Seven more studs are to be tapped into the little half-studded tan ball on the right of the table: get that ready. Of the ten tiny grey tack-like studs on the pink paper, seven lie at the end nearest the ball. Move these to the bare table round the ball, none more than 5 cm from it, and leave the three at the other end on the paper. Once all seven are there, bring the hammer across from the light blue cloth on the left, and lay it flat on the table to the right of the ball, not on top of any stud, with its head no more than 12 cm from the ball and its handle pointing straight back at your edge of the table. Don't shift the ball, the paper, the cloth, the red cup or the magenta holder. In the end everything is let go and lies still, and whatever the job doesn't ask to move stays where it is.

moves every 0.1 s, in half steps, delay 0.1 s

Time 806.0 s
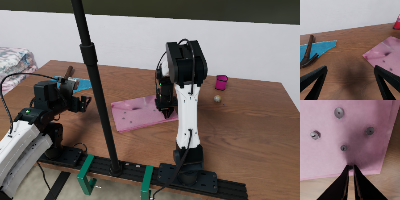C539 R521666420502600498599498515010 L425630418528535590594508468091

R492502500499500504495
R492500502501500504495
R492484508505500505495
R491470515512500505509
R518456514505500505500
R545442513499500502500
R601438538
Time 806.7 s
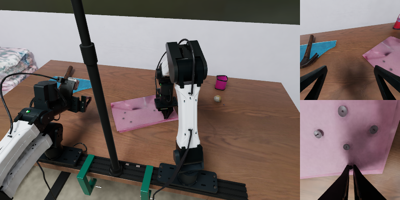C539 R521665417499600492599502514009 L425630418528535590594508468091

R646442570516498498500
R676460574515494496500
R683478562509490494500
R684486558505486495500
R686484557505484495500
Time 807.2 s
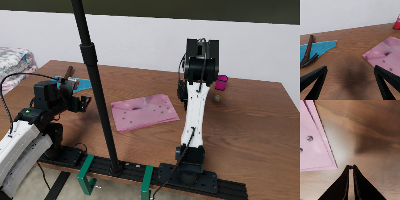C539 R552660429497600496600504508009 L425630418528535590594508468091

R689482559508484492500
R689482559508484492500
R668488550506486492500
R652496543506486492500
R606512528506488490500
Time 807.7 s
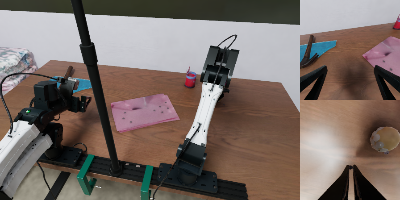C539 R584661438496600497599505510009 L425630418528535590594508468091

R571524519506490490500
R541524508502492491500
R532518510504494491500
R529502509506496490500
R527492508506496490500
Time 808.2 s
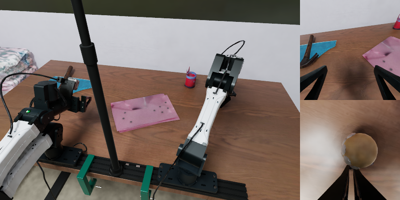C539 R593668441496600498599505513009 L425630418528535590594508468091

R523492500502496493500
R520492499500496494500
R520492499500498494500
R520492499500498494500
R518492499500498494500
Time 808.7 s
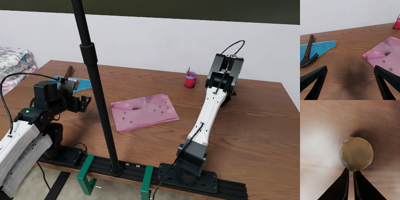C539 R593668441496600498599504514009 L425630418528535590594508468091

R518492499500500494500
R515494500
R511494501
R506498500
hold
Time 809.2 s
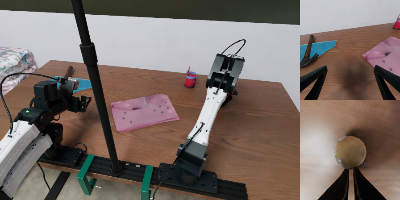C539 R595667441498600499599502515009 L425630418528535590594508468091

hold
hold
hold
R498500501500500500514
R498500499500500500506
hold
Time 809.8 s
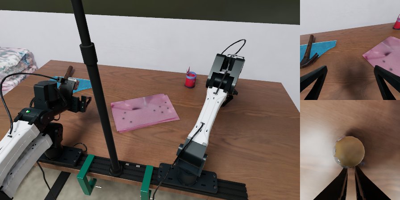C539 R595667441498600499599502515017 L425630418528535590594508468091

hold
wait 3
R501484504
R505466511
R487452514
R468450512
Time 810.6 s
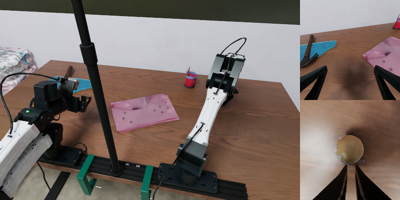C539 R595664442498600499599502515016 L425630418528535590594508468091

R406460497502502499507
R352456493502504499507
R312448499507506496500
R300450500509510496500
R302462493508514498500
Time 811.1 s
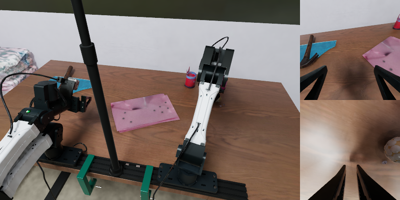C539 R572662439499600495599502517022 L425630418528535590594508468091

R307474490506518498500
R320484491504520501500
R329486493506520500500
R369494497506520500500
R401500499506518500500
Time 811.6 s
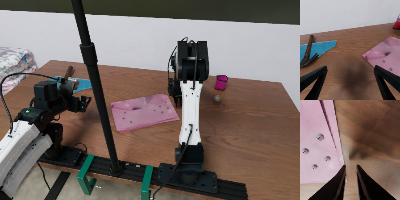C539 R533663437500600495599500515022 L425630418528535590594508468091

R447502503506514500500
R476504504504512501500
R490506501502508501500
R493508496
R492506494
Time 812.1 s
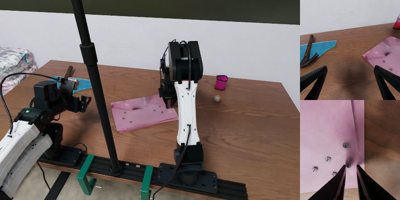C539 R525665437501600498600500509022 L425630418528535590594508468091

R492502494
R491498498
R491498498
R491498498
R491498498
R493498498
R494498500
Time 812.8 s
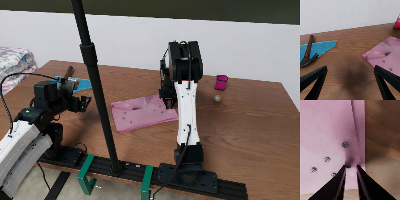C539 R525666437501600498600499508022 L425630418528535590594508468091

R494498500
R496496501
R496496501
R498496501
hold
hold
R501496502
R501496502
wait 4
R500506500498500501500
R498516499496500499500
R498516499496500499495
R498516499496500499495
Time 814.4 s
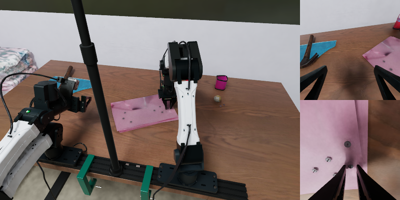C539 R524666436500600497600500508021 L425630418528535590594508468091

R499516498496500499495
R502516499496500499495
R500516500496500499495
R500512500498500501495
R500510500
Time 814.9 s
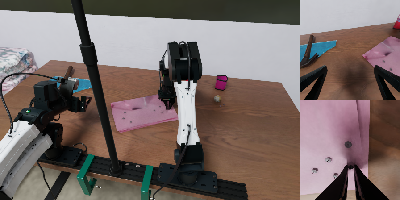C539 R524666436501600497600500508012 L425630418528535590594508468091

R500510500
R499510498
R499510498
R499508498
R498504501498500501495
R499502502500500500495
R499500502501500502495
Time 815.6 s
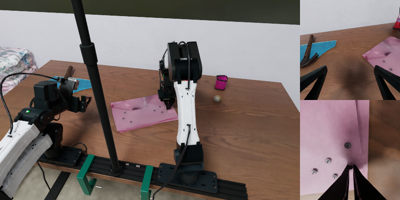C539 R524666437501600496600500508009 L425630418528535590594508468091

R499498502502500501495
R500482508507500502495
R499468513511500501509
R527452508506500500500
R557438504501500502500
R611436513
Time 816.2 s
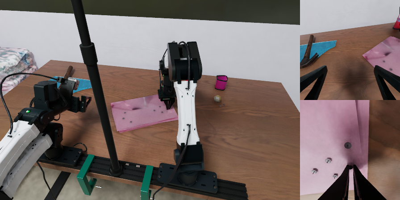C539 R525666436500600495600500508009 L425630418528535590594508468091

R659442523510498499500
R687458520510496499500
R691470513508492498500
R689480511506488498500
R686486508503486497500
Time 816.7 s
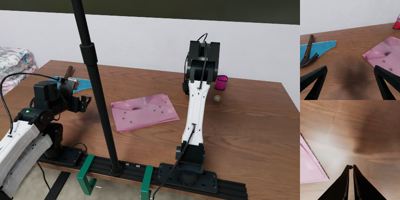C539 R558659440499600498600501501009 L425630418528535590594508468091

R667492506503484497500
R648496507503484497500
R600510503501486498500
R565522502503488497500
R532524496501490498500
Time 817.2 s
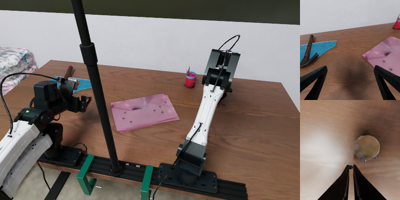C539 R588663441498600498600502504009 L425630418528535590594508468091

R516518500501492498500
R510506499501494498500
R509498496
R509494496
R509492496
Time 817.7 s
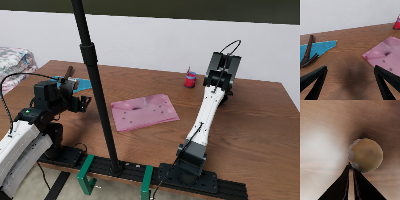C539 R589667441498600498600502507009 L425630418528535590594508468091

R507492496
R509490496
R507492496
R505492497
R505492497
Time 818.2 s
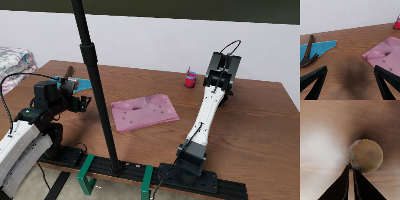C539 R589668441498600498600502508009 L425630418528535590594508468091

R505492497
R503492497
R503492497
R502492499
R500492500
R502492499
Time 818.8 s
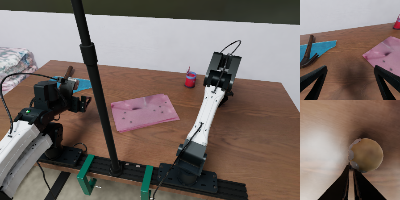C539 R590668441498600498600502508009 L425630418528535590594508468091

R500492500
R500492500
R501492502
R501492504
R501492504
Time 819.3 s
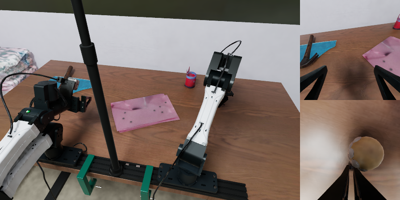C539 R590668441498600497600503508009 L425630418528535590594508468091

R501492504501500498514
R501494504502500499506
R501496502
hold
hold
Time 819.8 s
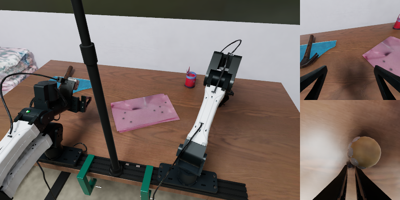C539 R590667441498600498600502508016 L425630418528535590594508468091

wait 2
R504482507
R507464513
R487452514
R463460508
R397478483498498501507
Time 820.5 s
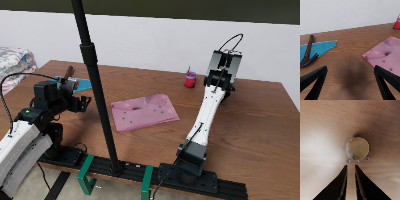C539 R590660442499600500600501508016 L425630418528535590594508468091

R340484473498494501507
R300494469498492501500
R291500467
R298510461497500503500
R304516462494504502500
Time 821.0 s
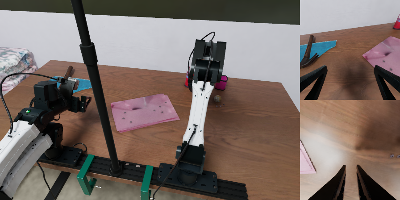C539 R557656437500600500599500517022 L425630418528535590594508468091

R313520466494504502500
R320522468496506501500
R361530472496508501500
R397536477496512501500
R445538485496512501500
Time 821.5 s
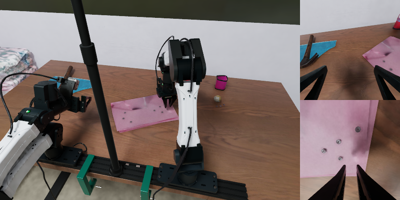C539 R518659431500600500598500522022 L425630418528535590594508468091

R477540491494512502500
R493540487494508500500
R494542483492504500500
R494540479489502499500
R494534483489502499500
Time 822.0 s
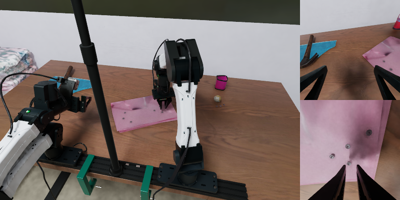C539 R517661431500600503598500517022 L425630418528535590594508468091

R492530486490502501500
R492530486490500501500
R492530486492500500500
R493530487491500498500
R495530487491500498500
R495522489492500500500
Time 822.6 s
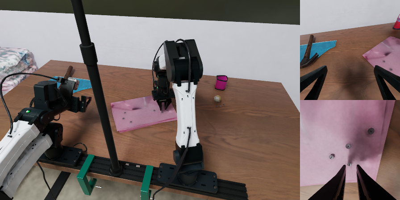C539 R516663431500600501599500517022 L425630418528535590594508468091

R498512494
hold
hold
hold
R499512496496500499500
R500522494493500498500
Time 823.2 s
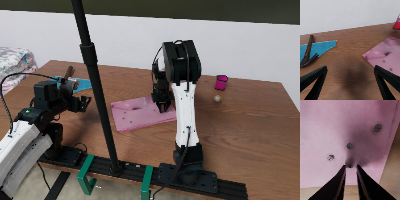C539 R516666429500600498599500517022 L425630418528535590594508468091

R499518496494500500495
R499512498496500499495
R499512498496500499495
R498512499496500499495
R498512499496500499495
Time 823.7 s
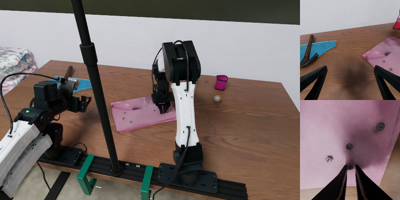C539 R516666429501600497599500517016 L425630418528535590594508468091

R498512499496500501495
R495510497
R495510497
R495510497
R495510497
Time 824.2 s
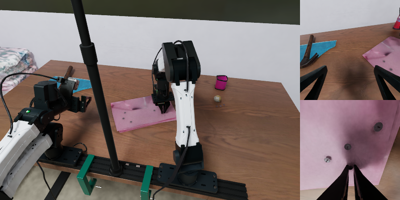C539 R517667429502600497599499516011 L425630418528535590594508468091

R495510497
R494506500499498502495
R494502500499498502495
R494500500501498504495
R492498502501498504495
R491482506505498505495
R491466513512498505509
R524452512505502505500
R557438512501504504500
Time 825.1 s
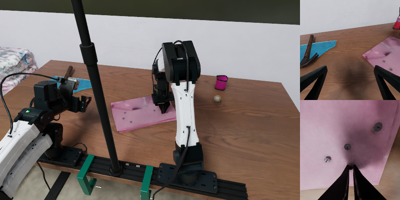C539 R517666429502600497599499516009 L425630418528535590594508468091

R613434531505516503500
R661440555513526501500
R689452559514530498500
R693468551510528497500
R691480544508524498500
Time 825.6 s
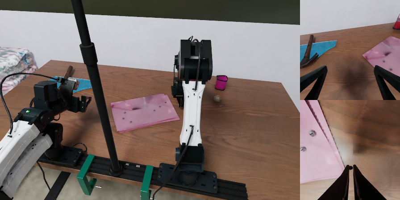C539 R543660434499600496600501497009 L425630418528535590594508468091

R691482544507524496500
R676482541507522496500
R661486539509522496500
R613504529507512496500
R573518520507502494500
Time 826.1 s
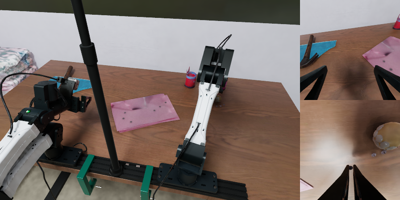C539 R579662442498600497597501475009 L425630418528535590594508468091

R539520508503496497500
R519516510503494497500
R518498514509496494500
R518490514509496494500
R514490505505496497500
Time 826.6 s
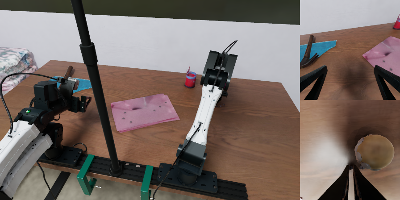C539 R584668443498600497597502474009 L425630418528535590594508468091

R512490499
R510490499
R510490499
R508490500
R508490500
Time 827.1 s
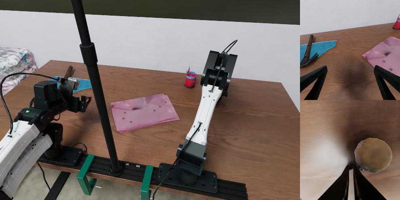C539 R584668443498600498597501476009 L425630418528535590594508468091

R508490498
R506490500
R506492498
R506492498
R506492498
